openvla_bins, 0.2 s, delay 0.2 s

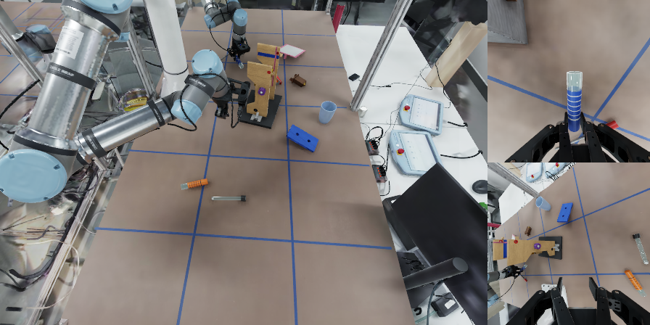R -59 -211 962, 13 16 98, -24 96 -12, 58. L -47 -691 1662, -10 36 93, -93 31 -22, 27. Camera 1008, 0 -58 -82

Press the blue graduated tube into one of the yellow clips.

128 128 128 128 128 128 169 128 127 127 128 128 128 0
